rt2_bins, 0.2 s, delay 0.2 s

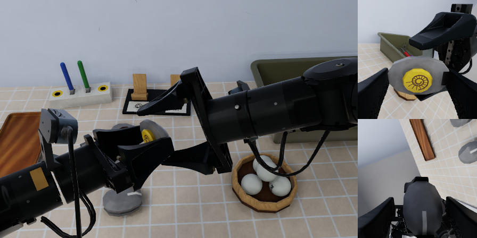R 278 58 223, 11 91 -40, -36 -34 -87, 73. L 273 71 218, 55 -83 -7, -72 -52 47, 72. Camera 10 27 525, 70 1 -71, -1 -100 -2

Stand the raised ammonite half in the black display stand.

0 126 109 137 128 127 128 65 146 142 119 138 124 148 112
